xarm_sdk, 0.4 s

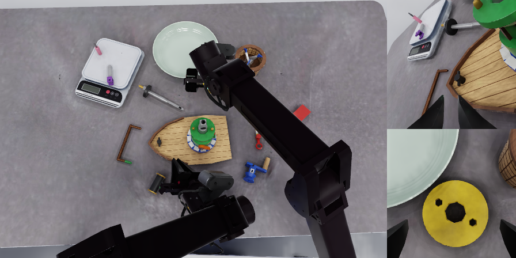R 521 -51 54, 49 -3 -87, -7 -100 0, 87. L 281 53 88, 81 47 -36, 9 -70 -71, 13. Camera 148 13 748, 32 0 -95, 0 -100 0
right.set_servo_cartesian([521.0, -51.2, 53.7, 179.9, -29.7, -3.7])
right.set_gripper_position(845)
left.set_servo_cartesian([280.9, 53.2, 87.9, -117.1, -37.6, -42.4])
left.set_gripper_position(124)

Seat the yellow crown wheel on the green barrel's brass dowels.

right.set_servo_cartesian([535.9, -53.9, 18.6, 179.7, -29.4, -4.0])
right.set_gripper_position(850)
left.set_servo_cartesian([281.2, 53.3, 87.8, -117.1, -37.7, -42.4])
left.set_gripper_position(123)
